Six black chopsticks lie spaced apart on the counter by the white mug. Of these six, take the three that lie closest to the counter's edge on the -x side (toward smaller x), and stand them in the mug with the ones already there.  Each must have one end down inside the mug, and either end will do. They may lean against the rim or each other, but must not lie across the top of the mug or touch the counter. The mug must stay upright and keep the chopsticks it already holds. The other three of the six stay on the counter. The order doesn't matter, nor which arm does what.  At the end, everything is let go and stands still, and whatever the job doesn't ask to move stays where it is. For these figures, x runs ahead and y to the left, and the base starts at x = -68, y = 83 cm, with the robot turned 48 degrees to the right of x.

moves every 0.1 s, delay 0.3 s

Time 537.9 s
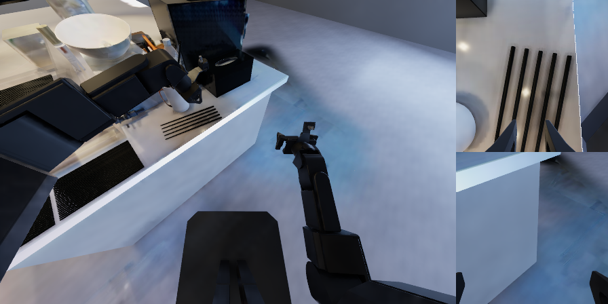C560 R564607338501535594600501498100e572606217 L469586362527591533561510422022e397541293

L503515498492503507500
L505518498492504507500e517489515
L505510498495503504500e511486512
L499505502497502505500
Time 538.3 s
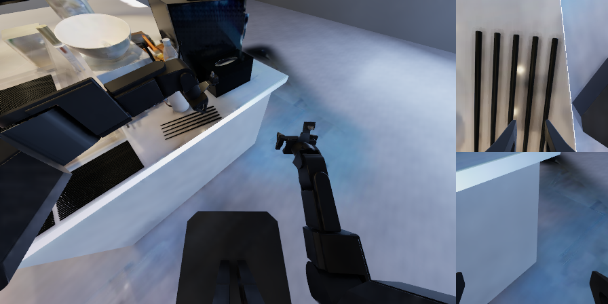C560 R564607338501535594600501498100e572606217 L471595359517597518555506417022e404542298

L499505501497501504500
L503508499496501504500
L504507498496502503500e510488509
L502506499497501502500e509485509
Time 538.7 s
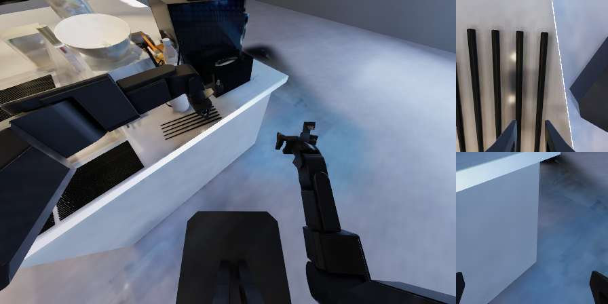C560 R564607338501535594600501498100e572606217 L473601358511599510551503414022e409539302

L497503503499501505500
L500502502498501503500
L503504500497501502500
L502502500e507488506
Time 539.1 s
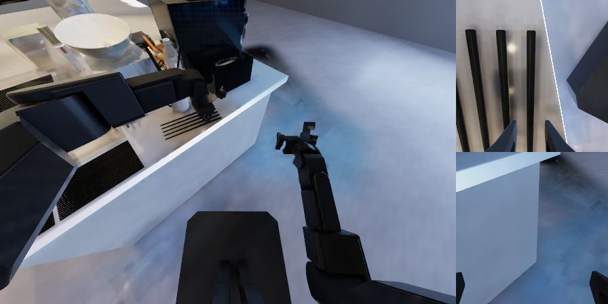C560 R564607338501535594600501498100e572606217 L474605356506600504549501413022e413536305

Le504488505
L496496504
L499495504
L499496503
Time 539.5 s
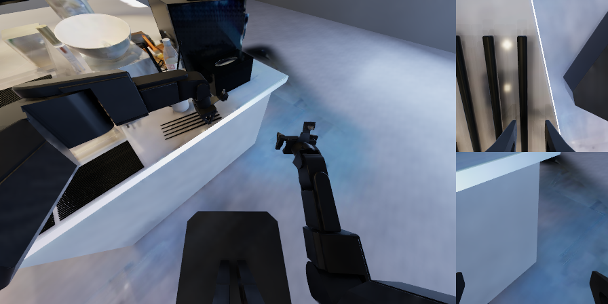C560 R564607338501535594600501498100e572606217 L475607355505600500548498412022e415535307

L499495503
L499495503
L499495503
L499495503
L499495503
L499496503
L500498502
hold
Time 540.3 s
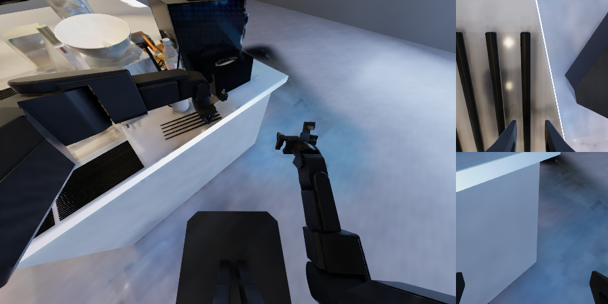C560 R564607338501535594600501498100e572606217 L474607356504600501548499412022e416534307

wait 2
L500503500
L500506500
L500509500
L501510499e506497503
L502513497e507497504
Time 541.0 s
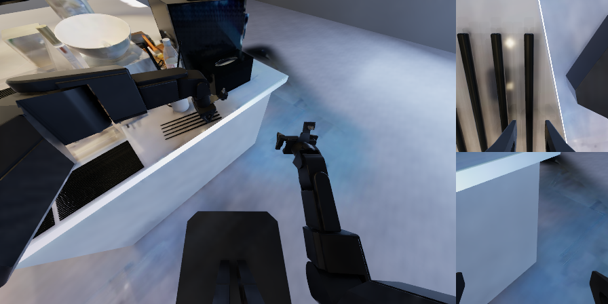C560 R564607338501535594600501498100e572606217 L474606356504600501548499412022e416533307

L501511497
L501503501
L501503499
L501503499
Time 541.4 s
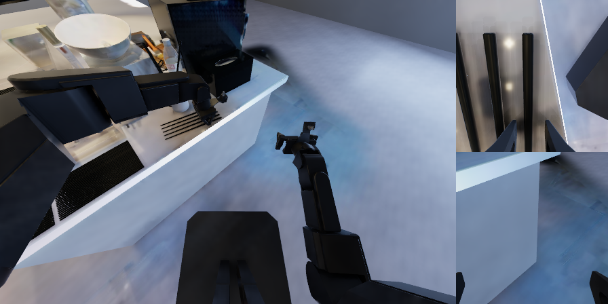C560 R564607338501535594600501498100e572606217 L474610356504600501548499412022e417533308

L501503499
L501503499
L501503499
L501503499
L501503499
L500502500
hold
L499502500
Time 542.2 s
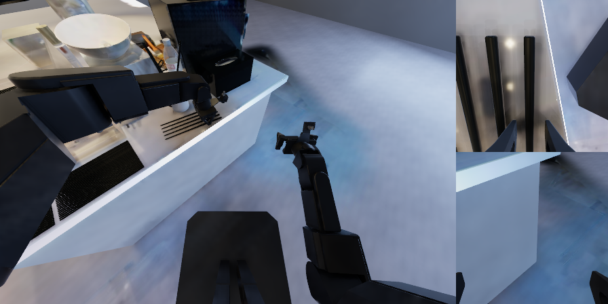C560 R564607338501535594600501498100e572606217 L475610356504600502548499412022e417532308

L499502500
L499502499
L499502500
L499502499500500501478
L499502500500500501478
L501502497499501500490
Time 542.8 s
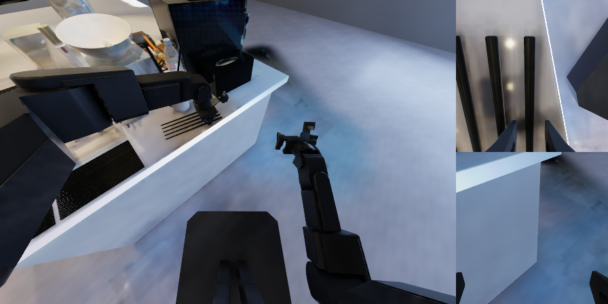C560 R564607338501535594600501498100e572606217 L475610356504600502548500412022e418532308

L502502496
L502502496
L502502496
L502480497504499496497
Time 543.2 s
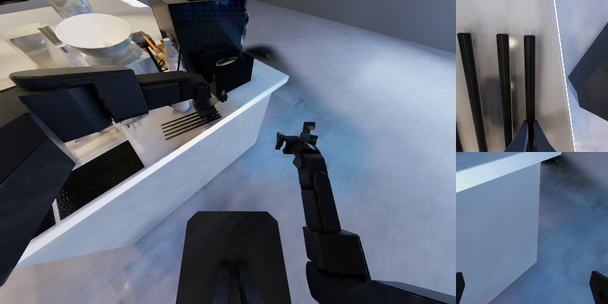C560 R564607338501535594600501498100e572606217 L474610357503600502549500413004e417532308

L502459497508497492497
L501441498512498488497
L498432506515496486497
L497436507515496486497
L496443505515497487497
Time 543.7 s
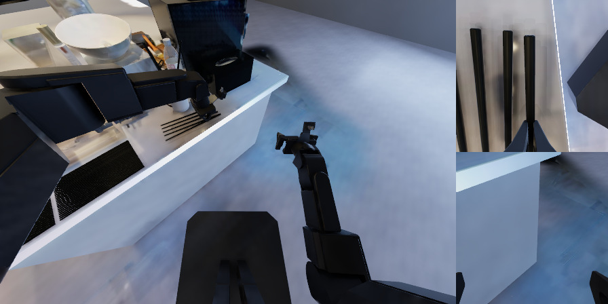C560 R564607338501535594600501498100e572606217 L474604357508599508553503415004e413530306

L494444505515496487497
L492442506515496487497
L492441507515496488497e475498479
L492442508515495488497e478501480
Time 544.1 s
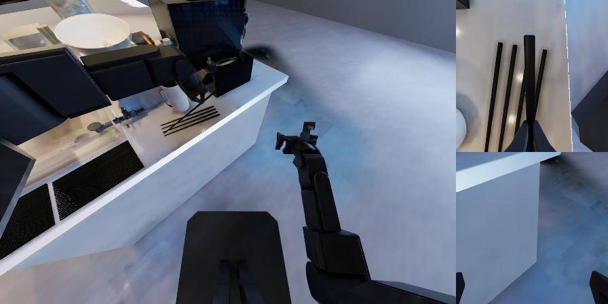C560 R564607338501535594600501498100e572606217 L471583362523593528562508422004e401524300

L494444506515495487497
L491450503514496488497
L490448504514496488497
L490446505514495488497
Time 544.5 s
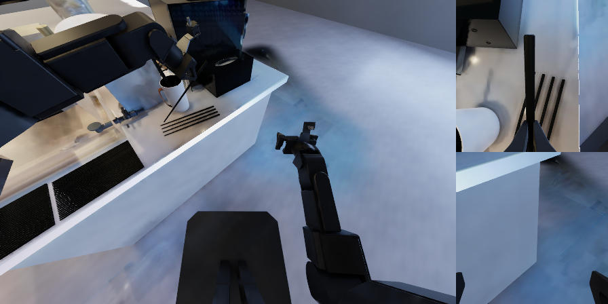C560 R564607338501535594600501498100e572606217 L468562368534580548571512430004e392522293

L491445505515495488497
L491442504515495488497e491505489
L488445506515495488497e492507490
L487452509516495488497
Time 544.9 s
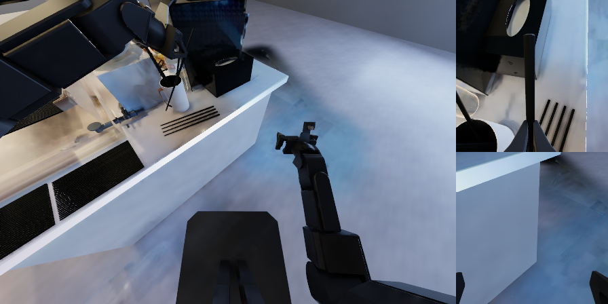C560 R564607338501535594600501498100e572606217 L463545373541564565579511439004e387522288

L482470512514494489497
L475476517513493489497
L471486519512493490497
L468493521510493491497
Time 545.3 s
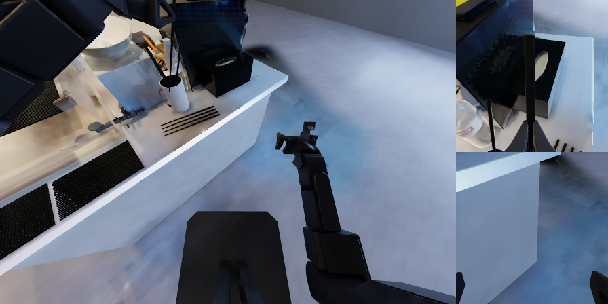C560 R564607338501535594600501498100e572606217 L460526378545542579585509447004e385523286

L471498518507494493497
L480498510504496496497
L484495507504497497497e500510497
L487493507505498496497
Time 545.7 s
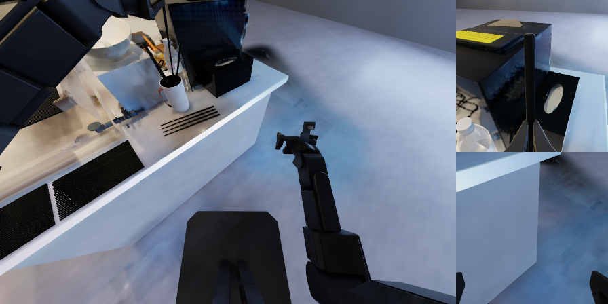C560 R564607338501535594600501498100e572606217 L453521385543522587589504455004e385527285

L485496508504497495497
L491498507503498497497
L493496504503499497497
L493495504503499497497
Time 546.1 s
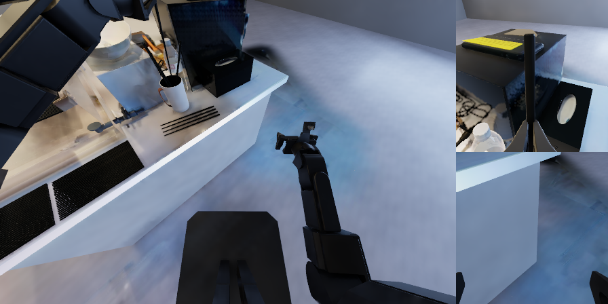C560 R564607338501535594600501498100e572606217 L447520389540515590591503459004e385530284

L492496504503499497497
L493496504503499498497
L494497503502499498497
L496496501
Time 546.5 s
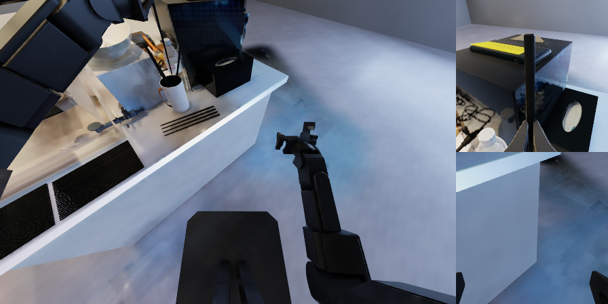C560 R564607338501535594600501498100e572606217 L444520392539510592592501461004e385531284

L498496499
L500496499
L500496498
L499496498
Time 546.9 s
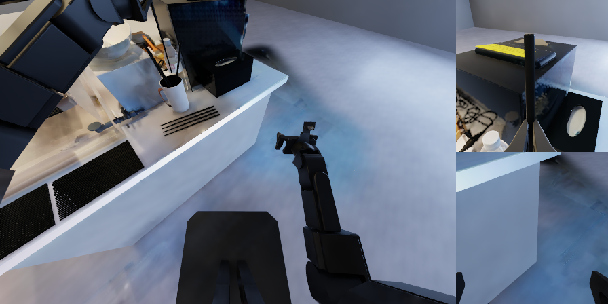C560 R564607338501535594600501498100e572606217 L443520393538508592593500462004e385532284

L499495498
L499495498
L499495498
L499495498
L499495498
L499497498
L500499498
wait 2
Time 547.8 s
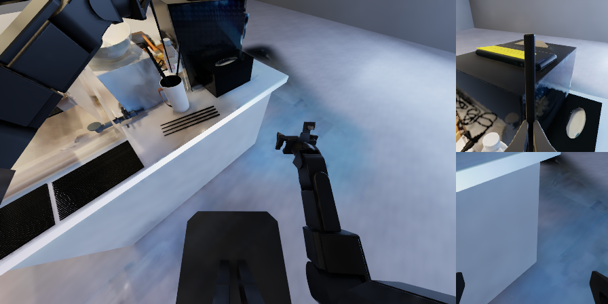C560 R564607338501535594600501498100e572606217 L442519393538507592593499462004e385532284

L501499498
L500499499
hold
L499514499
L499529498
L499536497
L500537497
L499534497
L498534498
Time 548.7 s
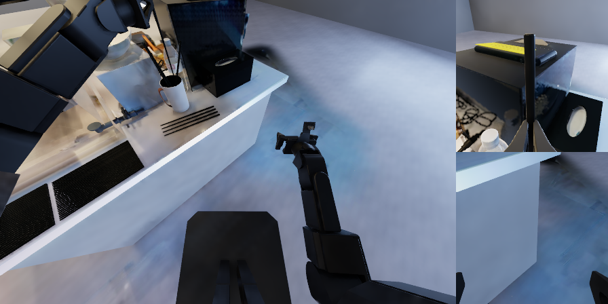C560 R564607338501535594600501498100e572606217 L443525393538506592593499462004e385535283

L499539497e501518494
L496536498e502518494
L495534500
L498520502
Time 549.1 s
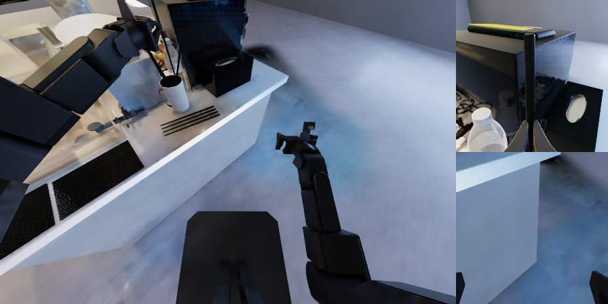C560 R564607338501535594600501498100e572606217 L443537392539506592592500461004e385540282

L500513501
L500514501
L499519500
L499519501
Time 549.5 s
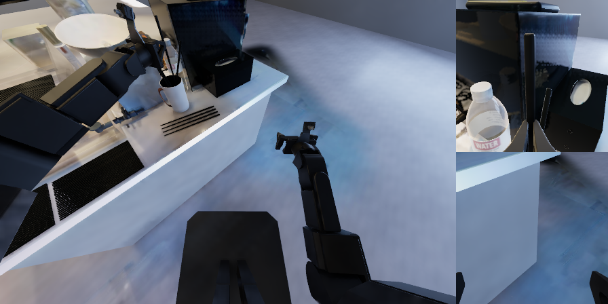C560 R564607338501535594600501498100e572606217 L442547391538507592592500462004e386545279

L500515501
L501513501
L502514500
L502515500
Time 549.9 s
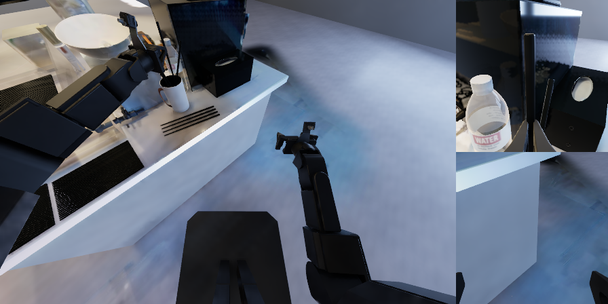C560 R564607338501535594600501498100e572606217 L441551391538506592593499462004e386547279

L502516500
L501512500
L501509500
L501506501
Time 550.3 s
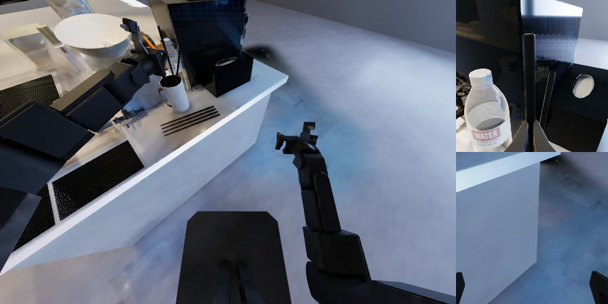C560 R564607338501535594600501498100e572606217 L441554391538506592593499462004e386548279

L502506501
L501506501
L502505501
L502506501
L502505500
L502506500
L501505500
L502505500
L501505500
L502505500
L501505500
L501505500499500501520
L501506500499500501520
L502505500499500501516
L502505500
